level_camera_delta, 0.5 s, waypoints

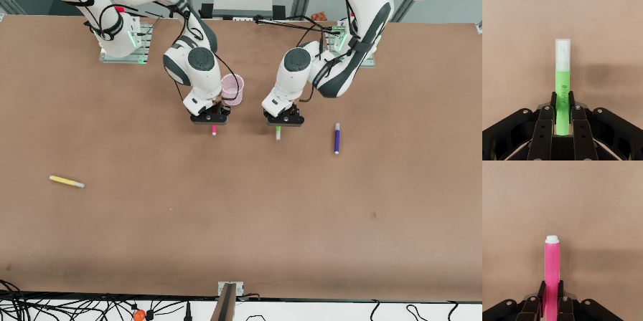R -100 887 471, 1 100 1, -100 1 4, 16. L 151 888 461, 0 100 -1, -100 0 4, 16. Camera 932, 0 95 32, 100 0 0

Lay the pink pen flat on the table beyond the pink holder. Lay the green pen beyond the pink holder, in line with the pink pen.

R503527490500500502484 L492524493501499500485
